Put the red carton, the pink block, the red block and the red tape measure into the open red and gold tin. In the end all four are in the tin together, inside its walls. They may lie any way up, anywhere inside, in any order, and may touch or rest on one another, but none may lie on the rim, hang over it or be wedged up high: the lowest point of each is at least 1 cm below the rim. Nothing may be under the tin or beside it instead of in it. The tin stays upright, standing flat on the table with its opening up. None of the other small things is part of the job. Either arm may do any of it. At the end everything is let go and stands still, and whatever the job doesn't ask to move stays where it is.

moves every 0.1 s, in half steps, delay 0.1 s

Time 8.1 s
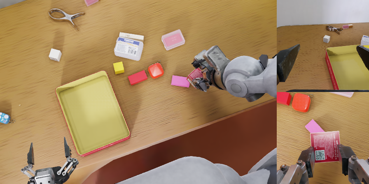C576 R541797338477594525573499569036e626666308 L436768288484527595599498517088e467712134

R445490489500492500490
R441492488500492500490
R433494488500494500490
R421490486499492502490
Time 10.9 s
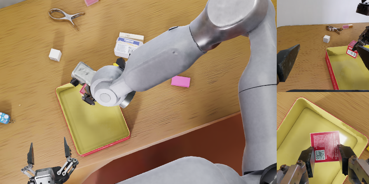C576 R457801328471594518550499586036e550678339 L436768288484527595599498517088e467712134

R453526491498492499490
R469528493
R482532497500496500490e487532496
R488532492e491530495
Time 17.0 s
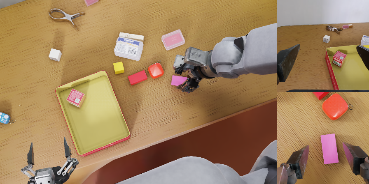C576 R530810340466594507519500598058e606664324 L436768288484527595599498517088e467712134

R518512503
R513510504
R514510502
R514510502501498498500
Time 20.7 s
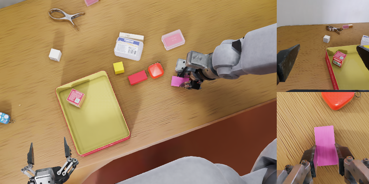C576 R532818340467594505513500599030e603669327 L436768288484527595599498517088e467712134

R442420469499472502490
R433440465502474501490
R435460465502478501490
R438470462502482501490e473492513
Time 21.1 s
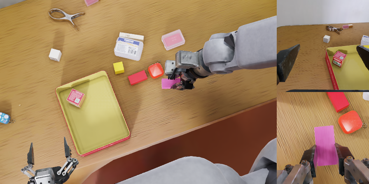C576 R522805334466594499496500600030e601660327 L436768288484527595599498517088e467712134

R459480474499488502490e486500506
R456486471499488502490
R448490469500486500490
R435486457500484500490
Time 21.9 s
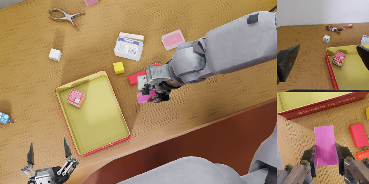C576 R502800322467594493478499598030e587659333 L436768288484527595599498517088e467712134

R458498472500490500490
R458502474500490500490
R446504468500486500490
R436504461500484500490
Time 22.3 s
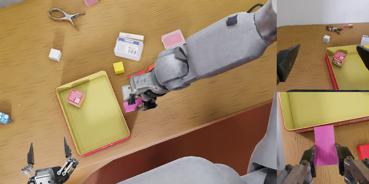C576 R494799317467594491471500596030e578660335 L436768288484527595599498517088e467712134

R457504476500490500490
R459510476500488500490
R450516471500484500490e428506505
R438516462500480500490e416510504
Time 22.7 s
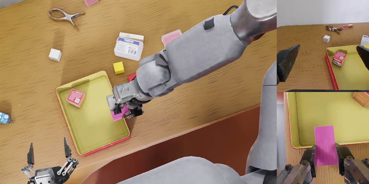C576 R482801309468594487461500592030e566663338 L436768288484527595599498517088e467712134

R461512477500488500490
R466526482500484500490
R462540479500476500490
R462538479502476501490
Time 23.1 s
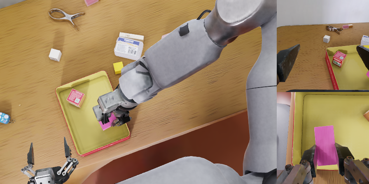C576 R473805304470594482450500586030e554666338 L436768288484527595599498517088e467712134

R481538493502488501490
R496540501e503548505
R503538503e515550506
R500528500
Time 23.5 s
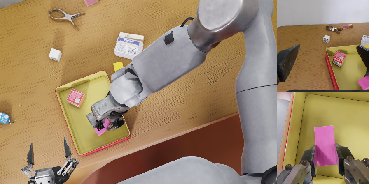C576 R470813302472594481442499582030e547673338 L436768288484527595599498517088e467712134

R499522502
R499518504
R499516502500498500490e508524502
R501514502e510524501
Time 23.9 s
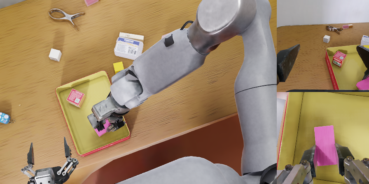C576 R470817301472594481442500582030e548678338 L436768288484527595599498517088e467712134

R501514502
R501514504
R501512504
R499508502
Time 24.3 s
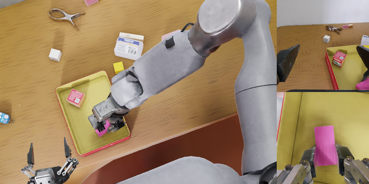C576 R470819301472594480442500582030e548681338 L436768288484527595599498517088e467712134

R499504502
hold
hold
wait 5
R502498501500498500517
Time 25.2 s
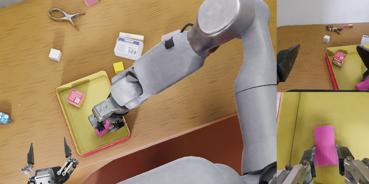C576 R470820302472594480442500582030e548682338 L436768288484527595599498517088e467712134

R502498501500498500517
R499498502500500500515
R500498500500500500506
hold
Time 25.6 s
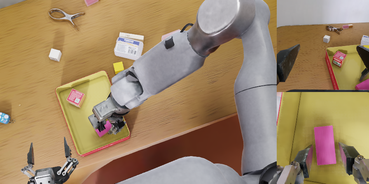C576 R470820302472594480442500581045e548681338 L436768288484527595599498517088e467712134

hold
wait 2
R502472501
R503444503500504500500
R521426529500506500500
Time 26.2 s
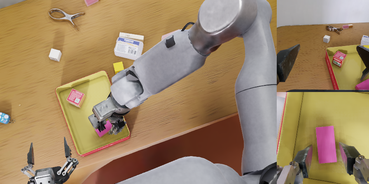C576 R470817302472594480442500582046e550679339 L436768288484527595599498517088e467712134

R541424547500508500500
R548444559502508501500
R549466555502506501500
R551476554502506501500
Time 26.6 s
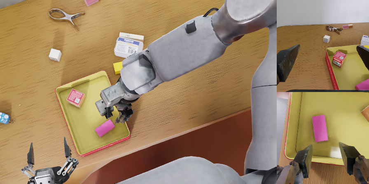C576 R478804310471594481446500584046e561668338 L436768288484527595599498517088e467712134

R533484536
R533490536500504500528
R542492545500502500528
R554492561501506498520
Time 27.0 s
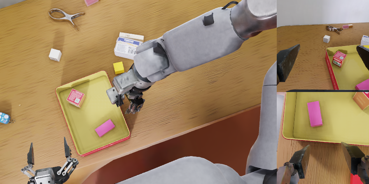C576 R485801317471594482448500585061e569663337 L436768288484527595599498517088e467712134

R534494543502504501506
R533498545502504501500
R542500549
R553502564502506499500
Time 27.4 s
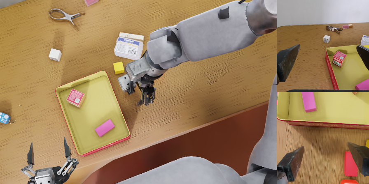C576 R492800324470594482449500586074e575661336 L436768288484527595599498517088e467712134

R534502543502506501500
R534506541
R542510549500504500500
R553514564501508498500
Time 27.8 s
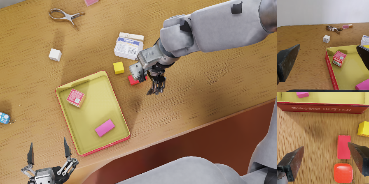C576 R499800333470594483451500587074e581660335 L436768288484527595599498517088e467712134

R536508543
R534518541502504499500e524518496
R534526541502504501500e521524498
R536528541500508500500
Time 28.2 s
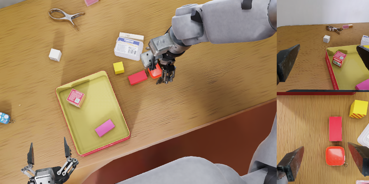C576 R508803343470594485454500589074e585662334 L436768288484527595599498517088e467712134

R532524534
R519514522
R511518513500502500500
R506524508500504500500
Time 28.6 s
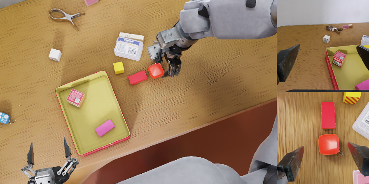C576 R513807349469594485457500590074e587665334 L436768288484527595599498517088e467712134

R506526508
R503520505
R500516506
R500514506
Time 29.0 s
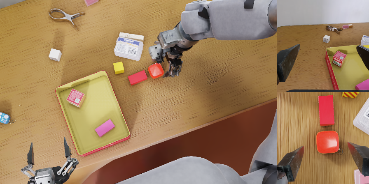C576 R514811350469594486458500591074e586668335 L436768288484527595599498517088e467712134

R501512504500502500500
R501512504
R501514504
R499510504
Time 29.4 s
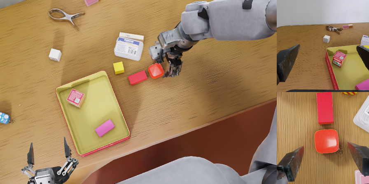C576 R514813351469594486459500591074e585669335 L436768288484527595599498517088e467712134

R499504502
hold
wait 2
R496512501500502500500
R492520500
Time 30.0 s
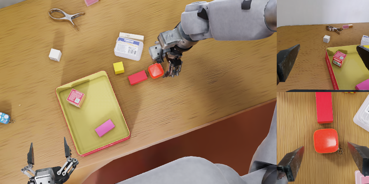C576 R514814351469594486459500591074e585670335 L436768288484527595599498517088e467712134

R493522496500502500500
R495518496
R497516497
R496514499
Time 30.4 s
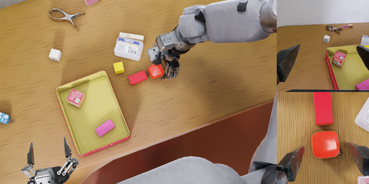C576 R512818351469594487460500592074e583673336 L436768288484527595599498517088e467712134

R496512499502502501500
R494512498
R497512495
R499508496498500499460
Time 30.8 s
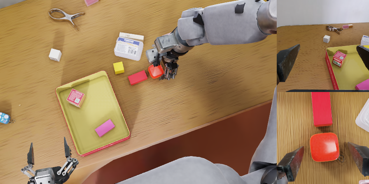C576 R511820351468594488461499592074e582675336 L436768288484527595599498517088e467712134

R500504500500500500460
R500500500500500500460
R500500500500500500460
R501500498500500500460
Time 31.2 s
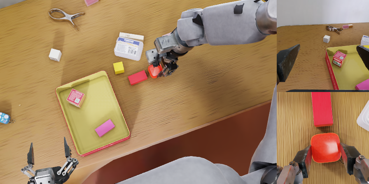C576 R511821351468594488461499592046e582675336 L436768288484527595599498517088e467712134

R500500500500500500460
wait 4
R499470498500504500490
R495440496500508500490
R467416483500514500490
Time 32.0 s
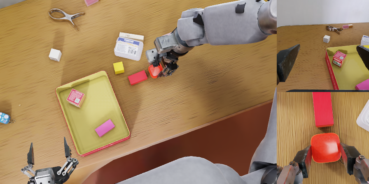C576 R511817350468594488463499593046e583673336 L436768288484527595599498517088e467712134

R447410467499520502490
R434430455501516504490
R440456456499512502490
R442468455498510499490
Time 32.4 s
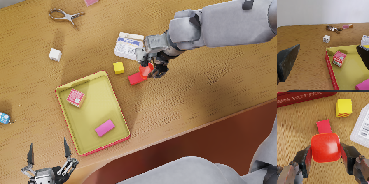C576 R502803344467594492476499597046e586665334 L436768288484527595599498517088e467712134

R460478472
R457486469501504502490
R449490465502508501490
R438488447498508499490
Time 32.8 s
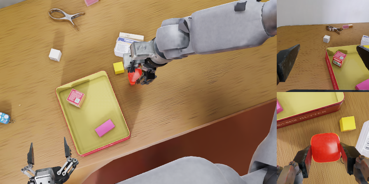C576 R494800340467594495481499598046e584665335 L436768288484527595599498517088e467712134

R458492463
R458498465499504502490e454492508
R451504461500510500490e439492510
R441504450501506498490
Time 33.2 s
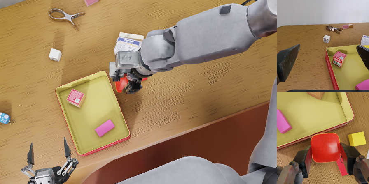C576 R483798331466594497489499599046e576666337 L436768288484527595599498517088e467712134

R462504466
R462510466499504502490
R452518464500512500490e432504504
R441520450498510499490e414506503
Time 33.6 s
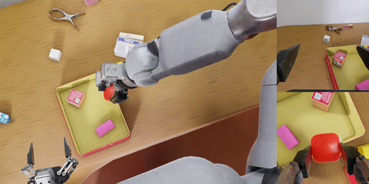C576 R473800325466594499495499600046e567668338 L436768288484527595599498517088e467712134

R462514471
R467524476500506500490
R459538474500512500490
R454542462498512499490e442546498
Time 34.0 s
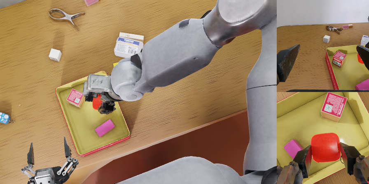C576 R465804318466594501501499600046e555671339 L436768288484527595599498517088e467712134

R468530472498508499490e459532497
R481530486500506500490
R489534495500506500490
R494534492500504500490
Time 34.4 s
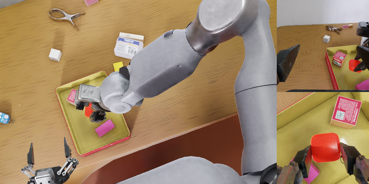C576 R459811314466594503507500600046e547679338 L436768288484527595599498517088e467712134

R495530496500504500490
R497526497
R498520499500504500490
R498516499
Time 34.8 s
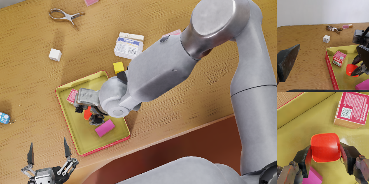C576 R458816313466594503509500600046e545683338 L436768288484527595599498517088e467712134

R499514498
R498514499500502500490
R498514499
R500512500
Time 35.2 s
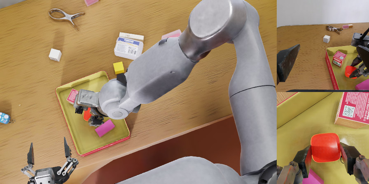C576 R457818313466594504511500599046e544686338 L436768288484527595599498517088e467712134

R500508500
hold
hold
hold
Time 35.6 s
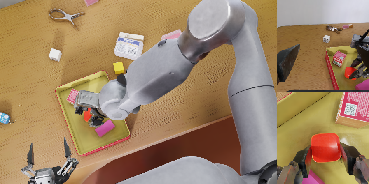C576 R457820313466594504511500599046e544687337 L436768288484527595599498517088e467712134

hold
R500500500500502500516
R500498500500502500516
R501498498500500500515
R501498498500500500506
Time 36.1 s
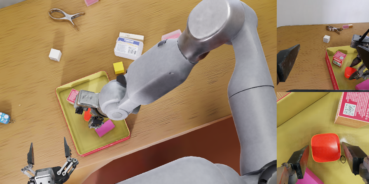C576 R457820313466594504512500599059e544687337 L436768288484527595599498517088e467712134

hold
hold
hold
R501474502500498500500
R501450502500494500500
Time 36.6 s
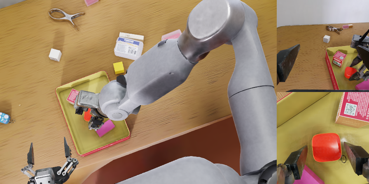C576 R458819312466594504511500599062e545685338 L436768288484527595599498517088e467712134

R521434520500486500500
R542432535500480500500
R558452553502482499500
R560470552502486499500
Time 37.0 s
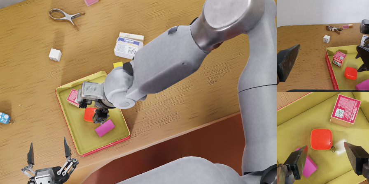C576 R462807316466594499500501600062e551674339 L436768288484527595599498517088e467712134

R559480550502488499500
R559486550502488501500
R561492550500490500500
R563496549501490498500e531464492
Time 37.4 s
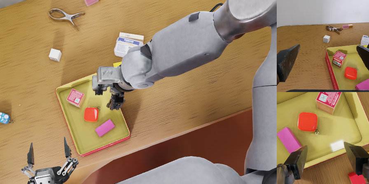C576 R474803325466594496489500599062e561666338 L436768288484527595599498517088e467712134

R560500554502490499500e527470493
R561504556502490499500
R562508555502490499500
R556514553502488499500
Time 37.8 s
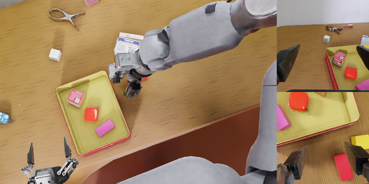C576 R485803333466594493480500598062e567661337 L436768288484527595599498517088e467712134

R547520546501488498500
R541520540501490498500
R535518531501492498500
R525514522
